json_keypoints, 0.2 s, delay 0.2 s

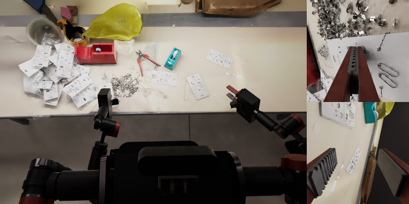R 397 -325 109, 77 48 -43, 36 23 90, 47. L 415 259 19, 64 -1 -77, -77 0 -64, 0. Camera 17 50 1187, 30 -1 -95, -2 -100 0
{"right": {"points": [305.4, -382.8, 160.7, 384.9, -333.0, 78.6, 409.5, -317.6, 139.5]}, "left": {"points": [337.9, 260.4, 111.0, 407.2, 258.8, 12.6, 422.6, 258.9, 25.4]}}

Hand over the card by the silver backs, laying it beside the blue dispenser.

{"right": {"points": [305.4, -382.9, 160.6, 384.8, -333.2, 78.3, 409.6, -317.6, 139.8]}, "left": {"points": [344.1, 262.7, 110.1, 413.6, 261.7, 11.8, 428.9, 261.7, 24.7]}}
